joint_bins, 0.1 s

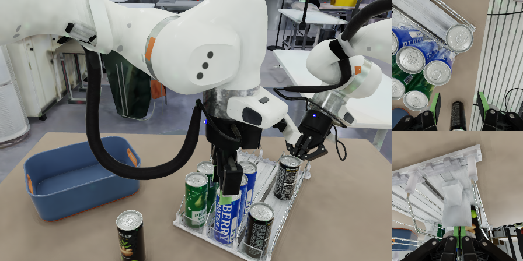R joints -3 23 4 -102 27 97 41, 529 -278 73, -40 46 -79, -76 -65 1, 0. L joints -59 -3 2 -116 0 113 27, 285 -50 187, -1 1 -100, -99 -11 1, 61. Camera -153 9 562, 87 -1 -49, 0 -100 3

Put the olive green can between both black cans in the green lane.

128 128 128 128 128 128 128 0 129 120 129 119 129 129 130 190
